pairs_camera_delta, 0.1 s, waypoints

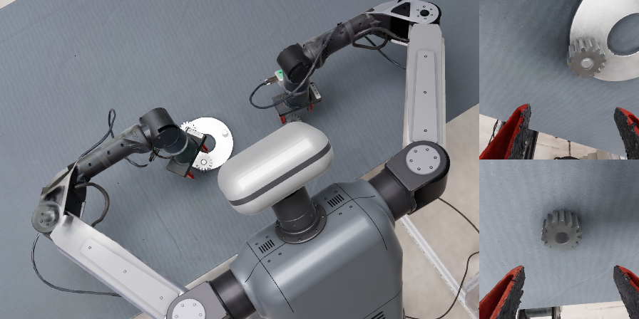R 141 -109 1565, 9 40 91, 93 -37 7, 64. L -99 8 1519, 28 30 91, 45 -88 16, 63. Camera 1600, 0 -19 -98

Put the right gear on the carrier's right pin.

R: position x=-5 y=+3 z=+6 rotation rx=-0.7 ry=+0.2 rz=+0.0 grip=+1 | L: position x=-76 y=+62 z=-17 rotation rx=-0.3 ry=-0.9 rz=-0.6 grip=+1
